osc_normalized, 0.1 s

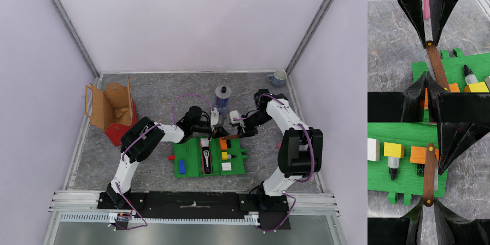R 273 -219 107, -11 61 -78, 99 15 -3, 15. L 285 -168 91, -10 -99 -13, -100 10 0, 0. Camera -153 -5 970, 50 4 -87, 2 -100 -4

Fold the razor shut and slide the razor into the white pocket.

[-0.004, 0.000, 0.000, 0.000, 0.000, 0.000, 1.00, 0.003, 0.001, -0.001, 0.000, 0.000, 0.000, 1.00]
